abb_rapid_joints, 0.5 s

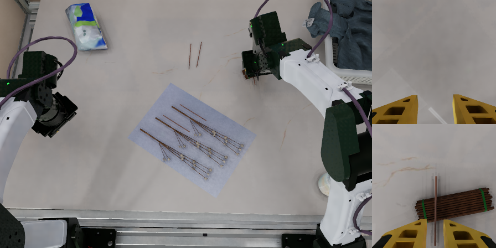R joints 20 120 90 -32 5 9, 483 -155 63, 47 7 -88, 14 -99 0, 13. L joints 3 84 64 -60 -11 -46, 282 350 119, 16 20 -97, 76 -65 -1, 28. Camera 0 -4 856, 35 5 -93, 3 -100 -4
T_ROB_R: MoveAbsJ [19.6,119.6,90.3,-32.5,5.2,9.5], vmax, fine, tool0;
T_ROB_R: g_MoveTo 12.9;
T_ROB_L: MoveAbsJ [2.7,83.9,64.0,-59.9,-11.0,-45.9], vmax, fine, tool0;
T_ROB_L: g_MoveTo 27.6;

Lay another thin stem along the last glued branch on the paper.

T_ROB_R: MoveAbsJ [18.7,128.7,100.2,-33.0,4.9,8.8], vmax, fine, tool0;
T_ROB_R: g_MoveTo 12.5;
T_ROB_L: g_MoveTo 28.2;
